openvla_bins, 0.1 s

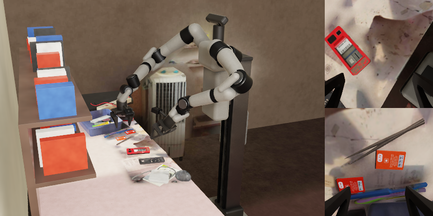R -212 91 1967, 2 96 28, -89 15 -44, 69. L -25 136 1825, -57 67 48, 54 -14 83, 89. Camera 830, 0 -94 -34

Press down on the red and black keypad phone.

126 131 126 128 127 128 194 127 129 129 131 125 130 253
